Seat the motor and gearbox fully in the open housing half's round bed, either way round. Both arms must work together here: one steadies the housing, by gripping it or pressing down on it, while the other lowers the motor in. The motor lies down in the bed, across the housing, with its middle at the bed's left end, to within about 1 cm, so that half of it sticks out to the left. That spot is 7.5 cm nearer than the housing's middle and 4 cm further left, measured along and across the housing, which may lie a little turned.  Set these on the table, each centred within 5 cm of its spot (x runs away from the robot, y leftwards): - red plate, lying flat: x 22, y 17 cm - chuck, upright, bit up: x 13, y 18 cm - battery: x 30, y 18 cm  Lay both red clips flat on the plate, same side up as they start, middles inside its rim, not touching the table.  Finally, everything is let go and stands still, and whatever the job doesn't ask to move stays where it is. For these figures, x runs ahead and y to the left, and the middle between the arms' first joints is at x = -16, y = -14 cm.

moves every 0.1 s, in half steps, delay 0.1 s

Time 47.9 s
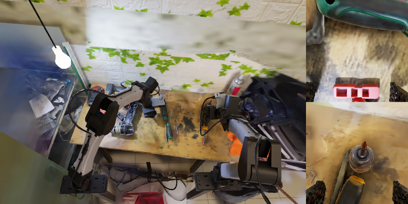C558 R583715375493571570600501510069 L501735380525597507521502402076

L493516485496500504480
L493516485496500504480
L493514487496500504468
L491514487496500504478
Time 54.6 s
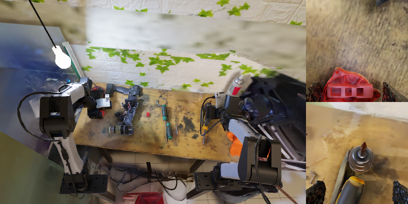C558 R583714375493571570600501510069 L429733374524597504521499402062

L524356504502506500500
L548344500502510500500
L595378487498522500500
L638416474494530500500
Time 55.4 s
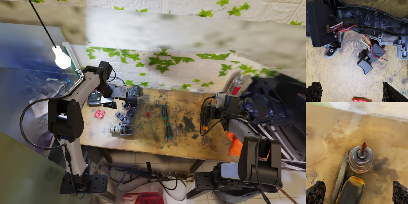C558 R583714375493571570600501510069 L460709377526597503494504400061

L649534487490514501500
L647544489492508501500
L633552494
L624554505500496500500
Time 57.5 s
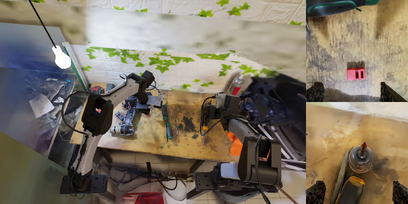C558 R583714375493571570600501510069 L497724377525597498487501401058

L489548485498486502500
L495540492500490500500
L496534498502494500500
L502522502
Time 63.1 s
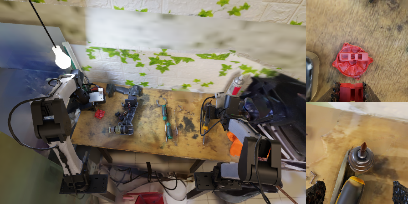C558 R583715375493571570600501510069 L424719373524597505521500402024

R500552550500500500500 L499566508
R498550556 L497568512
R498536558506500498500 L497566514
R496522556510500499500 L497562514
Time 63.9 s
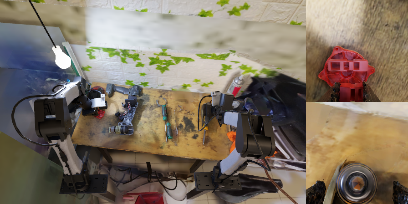C558 R583727385492572569599501511069 L425729373524597506521501402024

R495510518 L498528504
R493508512502502500481 L498528502494500502521
R493510510500502500481 L498528502494500502521
R493512508500502500464 L498522502496500502515
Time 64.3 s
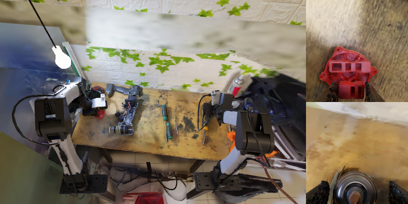C558 R583727387492571570599500510056 L425730373524597506521501402036

R495512508500502500475 L498510506
R498510506500502500486 L498500506
R498510502498502502487 L498498504
R498494498496502502487 L498484500
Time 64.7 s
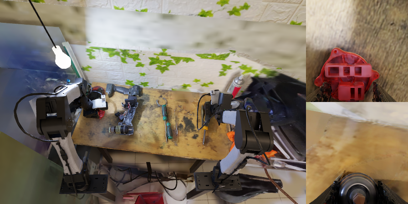C558 R583727389493570571600500510040 L425733373525597505521500402044

R498478494 L498468500
R498432494 L498424498498500502500
R498386494 L498380498
R477350490502494500490 L486340473498482502500
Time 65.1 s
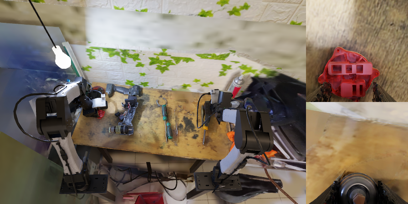C558 R583726388493573568600501509040 L424729374524597505521499402044

R455336489508488499490 L474322440496464502500
R402374469504476500490 L455336398494436502509
R363420450496470500490 L439360379492414501509
R340458440492464499490 L432398367490402499511
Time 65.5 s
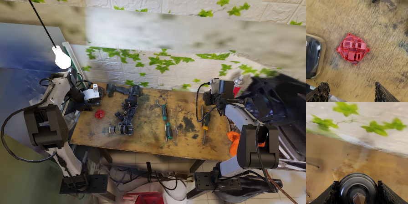C558 R573704389488569571599500517040 L419706370522597513537504407050

R338470442496464500490 L434428357486398497506
R345464450502468502490 L438444359484396497509
R347456458508470503490 L440446363486394497506
R346452466510470505490 L445448376490400497508
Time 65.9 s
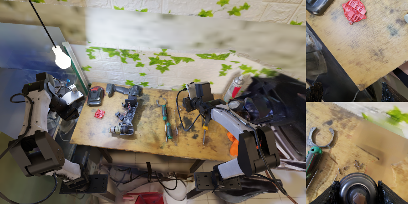C558 R543705379473574561592501540040 L406692352514597522577503437062

R344458470510468505490 L449452382492406497505
R344470472506468502490 L465466409494428498500
R344480472504468502490 L479478432494448496500
R342476472504468502490 L495490458494468496500
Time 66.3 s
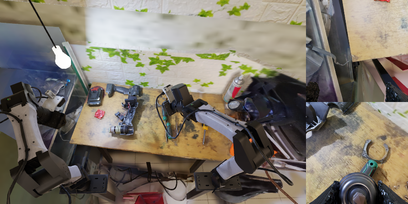C558 R515702372459573555581501559040 L396685338504597526597503476068

R340474470506468502490 L502494472496482498500
R340472470506468504490 L506494478498490500500
R340476468504466502490 L505494480498492502500
R342478468502466502490 L505494480498492502500
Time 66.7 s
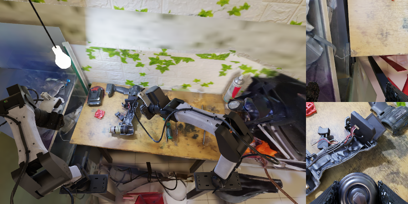C558 R487701367448572546567501574040 L395685336503597525599501483068

R340480466502464502490 L505494480498494502500
R341492460502464502490 L505496484
R341504456500464500490 L505498488
R345528454500468500490 L502502494
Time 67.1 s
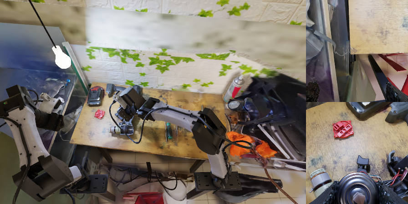C558 R459701362441571538555500584040 L396684334502597525599502485068

R351546453500472498490
R371562456500480498490
R384570463500486498490
R420552476500492498490
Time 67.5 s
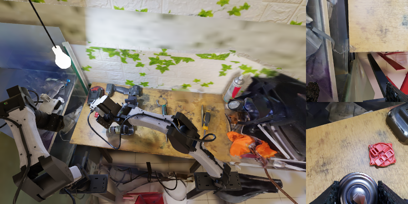C558 R430714354437572529542500591040 L396684333502597523599501486068

R447528490
R480498502
R493476510
R501470512
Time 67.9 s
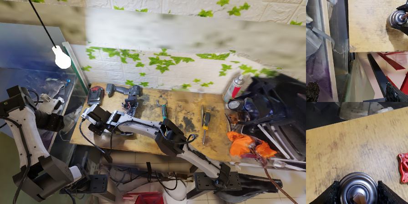C558 R424721351437573527540501591040 L396684333502597523599501486068

R501474512
R501474510
R501474510
R499474510
R499474508
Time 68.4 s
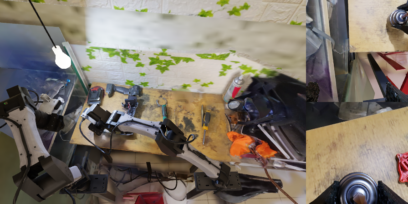C558 R424721351437573528541500591040 L396684333502597523599501486068

R498478504
R500486504
R500488502
R500488502
R500488502
R500488502
R500488502
R500488502
R500488502
R500488502
R500490502
R500488502
R494500504
R489510507
R485528509
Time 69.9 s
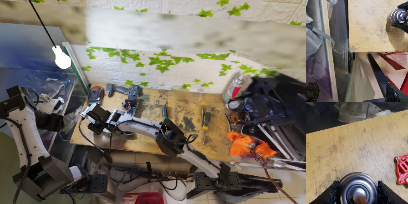C558 R423718352436572528541500591040 L396684333502597523599501486068

R485558509
R494586506
R496604504496500494490
R498610504496500494490
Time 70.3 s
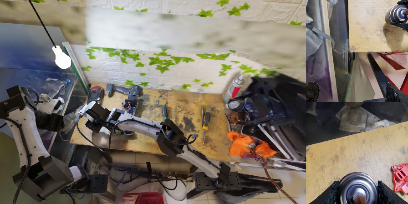C558 R421715353434569529541500591040 L396684333502597523599501486068

R500612502497500492490
R502608500497500492490
R502602502495500492490
R504598500495500492490
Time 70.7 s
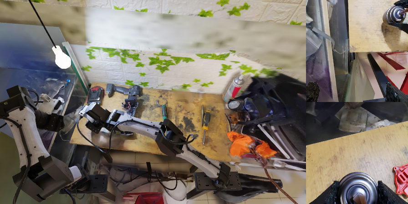C558 R421717353433569530541500591040 L396684333502597523599501486068

R502592500497500492490
R502590500497500492527
R504592500495500490527
R508590499495500490520
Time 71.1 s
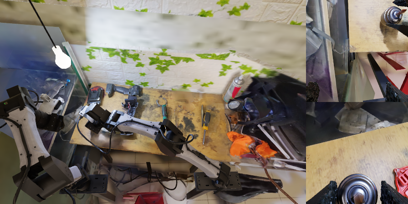C558 R419719354432567530541500591065 L396684333502597523599501486068

R514584495493500485500
R514558495495500488500
R506522496496500494500
R506486496
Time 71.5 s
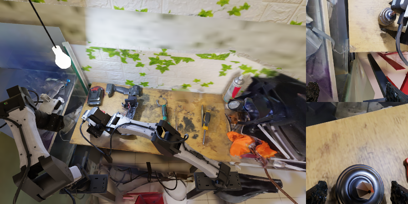C558 R421730353436571529541500591066 L396684333502597523599501486068

R506466496
R513426493
R517384491
R533336484
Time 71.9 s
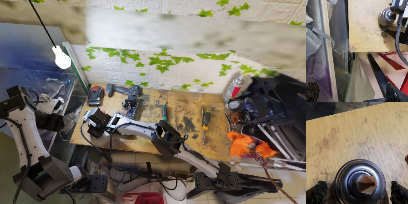C558 R423731352439574527541500591066 L396684333502597523599501486068

R548290478503500508500
R575268467503500510500
R593278459503500510500
R597318457504500506500
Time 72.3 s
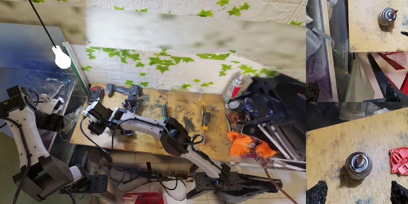C558 R429710350438573528541500591066 L396684333502597523599501486068

R595356457
R577402466
R562428473
R542450481
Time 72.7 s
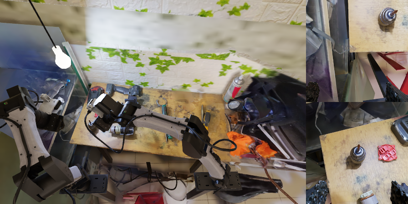C558 R441690345436571529541500591066 L396684333502597523599501486068

R531460484
R525462488
R523458490
R521456490
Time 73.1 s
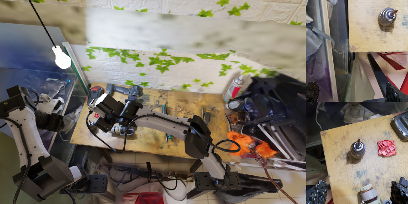C558 R442690344437572528541500591066 L396684333502597523599501486068

R521456490
R517456491
R512466495
R506484496
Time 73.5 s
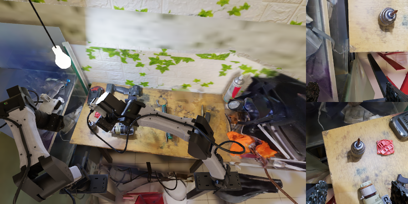C558 R444685343436572528541500591066 L396684333502597523599501486068

hold
R500512500
R498510500
R498510500
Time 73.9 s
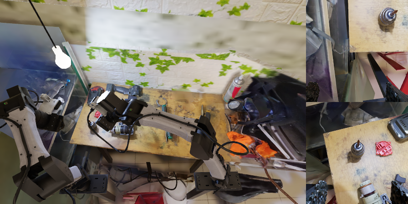C558 R445683343436571529541500591066 L396684333502597523599501486068

R496508500
R496508500
R496508500
R496508500
R496508500
R496508500
R496508500
R498506502
R498506502
R498506502
R498506500
R498506500
R498506500
R498506500
R498504502
hold
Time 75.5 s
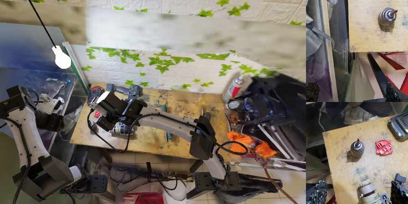C558 R445684343436572529541500591066 L396684333502597523599501486068

done
